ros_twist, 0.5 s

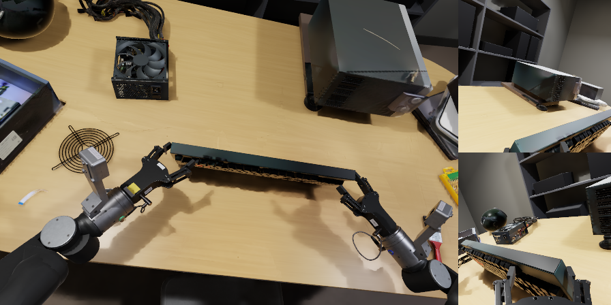R 348 -214 136, 83 55 6, 55 -79 -29, 70. L 417 193 136, 67 -74 -1, -71 -64 27, 70. Camera 135 205 726, 44 -19 -88, -7 -98 18

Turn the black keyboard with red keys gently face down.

right_twist: {linear: {x: -0.067, y: 0.011, z: -0.014}, angular: {x: 0.03, y: 0.23, z: 0.00}}
right_gripper: {position: 0.070}
left_twist: {linear: {x: -0.069, y: 0.011, z: -0.016}, angular: {x: 0.04, y: 0.22, z: 0.00}}
left_gripper: {position: 0.070}
